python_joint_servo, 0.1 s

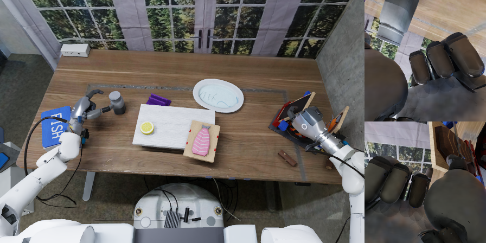R joints -86 -41 36 -102 -125 18 -42, 500 -496 195, 85 -38 -37, -52 -72 -46, 34, tips -57 -138 237, -57 -183 236, -25 -143 134, -4 -144 128, 9 -151 122. L joints 53 63 34 -89 -13 -12 29, 603 321 119, 50 -62 -61, 78 63 0, 78, tips -95 114 225, -95 204 224, -40 140 131, -21 144 128, -4 149 121. Camera -2 -2 986, 50 -2 -86, -1 -100 1
right.servo_j([-1.497, -0.722, 0.623, -1.783, -2.184, 0.313, -0.732])
right.gripper.move(0.034)
right.move_thumb(-0.057, -0.138, 0.237)
right.move_index(-0.057, -0.183, 0.236)
right.move_middle(-0.025, -0.143, 0.134)
right.move_ring(-0.004, -0.144, 0.128)
right.move_little(0.009, -0.151, 0.122)
left.servo_j([0.931, 1.105, 0.590, -1.548, -0.230, -0.214, 0.504])
left.gripper.move(0.078)
left.move_thumb(-0.095, 0.114, 0.225)
left.move_index(-0.095, 0.204, 0.224)
left.move_middle(-0.040, 0.140, 0.131)
left.move_ring(-0.021, 0.144, 0.128)
left.move_little(-0.004, 0.149, 0.121)

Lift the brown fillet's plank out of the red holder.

right.gripper.move(0.033)
left.gripper.move(0.080)
